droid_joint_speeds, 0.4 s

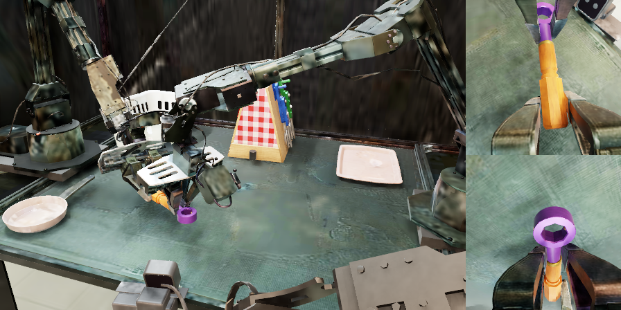R joints 25 37 -19 -11 66 -122, -190 34 72, 10 16 -98, -87 49 -1, 13. L joints -14 4 54 44 -24 -33, -149 107 65, -46 -64 -61, -85 52 10, 21. Camera -727 -251 432, 87 29 -40, 32 -95 0

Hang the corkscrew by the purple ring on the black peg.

[0.00, 0.00, 0.00, 0.00, 0.00, 0.00, 1.00, -0.01, 0.00, 0.01, -0.06, 0.00, 0.05, 0.33]
